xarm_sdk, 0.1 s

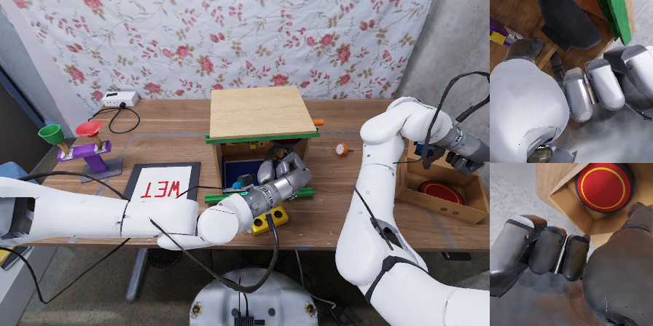R 458 -520 124, -13 -18 -97, 20 96 -20, 68, tips -67 -125 230, -65 -208 231, -20 -142 134, -1 -145 130, 17 -145 120. L 480 -64 192, 92 0 40, 0 -100 0, 14, tips -71 155 213, -73 180 215, -35 150 115, -16 152 116, 7 157 113. Camera 42 28 609, 68 1 -74, 0 -100 -1
right.set_servo_cartesian([458.0, -520.4, 123.6, -168.1, -5.0, 167.4])
right.set_gripper_position(616)
right.move_thumb(-67.3, -125.4, 229.8)
right.move_index(-65.4, -207.9, 231.5)
right.move_middle(-20.5, -141.5, 133.6)
right.move_ring(-0.9, -145.1, 130.2)
right.move_little(17.3, -145.5, 119.5)
left.set_servo_cartesian([480.1, -64.4, 192.4, -0.2, -66.7, -180.0])
left.set_gripper_position(129)
left.move_thumb(-71.3, 155.3, 213.1)
left.move_index(-73.4, 180.1, 214.8)
left.move_middle(-35.4, 149.6, 115.0)
left.move_ring(-15.6, 151.5, 115.7)
left.move_little(7.4, 157.1, 113.1)

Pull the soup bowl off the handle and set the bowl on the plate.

right.set_servo_cartesian([454.4, -521.8, 140.4, -168.3, -4.1, 171.8])
right.set_gripper_position(635)
right.move_thumb(-67.0, -126.0, 229.8)
right.move_index(-65.4, -207.8, 231.5)
left.set_servo_cartesian([452.5, -67.5, 188.1, -0.1, -67.1, -180.2])
left.set_gripper_position(0)
left.move_thumb(-71.4, 155.2, 213.2)
